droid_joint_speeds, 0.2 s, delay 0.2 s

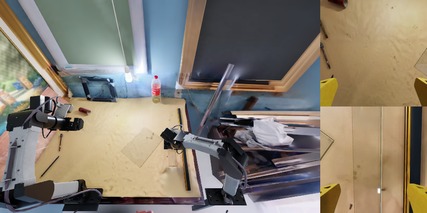R joints 52 107 74 -43 20 49, 284 -123 67, 40 -2 -92, 1 -100 3, 81. L joints 12 76 98 -83 6 12, 275 444 317, 49 0 -87, -1 -100 -1, 94. Camera -108 -27 888, 67 0 -74, 0 -100 0

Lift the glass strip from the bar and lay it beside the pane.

[0.00, 0.00, -0.01, 0.01, 0.02, 0.03, 0.15, 0.00, 0.00, 0.00, 0.00, 0.00, 0.00, 0.00]
